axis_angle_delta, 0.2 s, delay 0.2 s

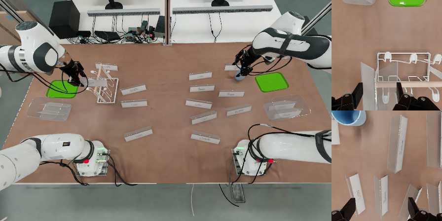R 480 -426 241, 0 20 -98, -100 -7 -1, 88. L 394 532 268, -1 4 -100, 100 -1 -1, 60. Camera -53 22 936, 35 1 -94, -1 -100 -1

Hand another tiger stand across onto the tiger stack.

right position: 1.3 7.0 0.5; rotation: -0.01 0.53 -0.85 2.3; gripper: 8.9
left position: 3.9 -7.5 -0.1; rotation: -1.00 0.00 0.00 1.9; gripper: 2.0
